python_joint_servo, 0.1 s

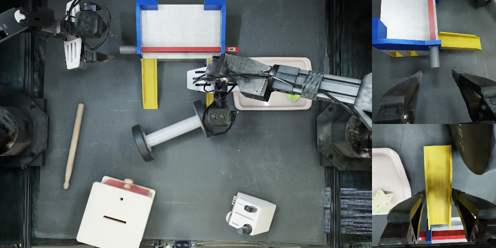R joints -20 17 14 1 57 -109, 133 -85 43, 0 0 -100, -1 100 0, 40. L joints 54 -7 44 -52 39 90, 215 182 104, 0 -64 -77, -100 -2 1, 51. Camera -1 1 854, 3 -1 -100, 1 -100 1
right.servo_j([-0.342, 0.303, 0.245, 0.021, 1.002, -1.906])
right.gripper.move(0.040)
left.servo_j([0.950, -0.123, 0.767, -0.914, 0.685, 1.569])
left.gripper.move(0.051)

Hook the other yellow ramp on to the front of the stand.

right.servo_j([-0.349, 0.315, 0.241, 0.029, 0.992, -1.918])
right.gripper.move(0.028)
left.gripper.move(0.052)
